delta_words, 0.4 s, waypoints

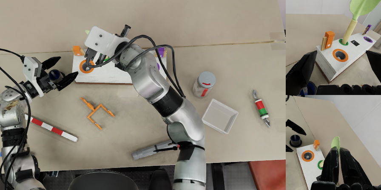R -117 668 362, -65 43 63, 49 -39 78, 5. L -225 796 331, 71 22 67, 70 -29 -65, 86. Camera 924, 0 96 29, 100 0 0

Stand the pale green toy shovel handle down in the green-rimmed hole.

R left 1 down 15 tipaway 1 close 5 L right 0 tipaway 0
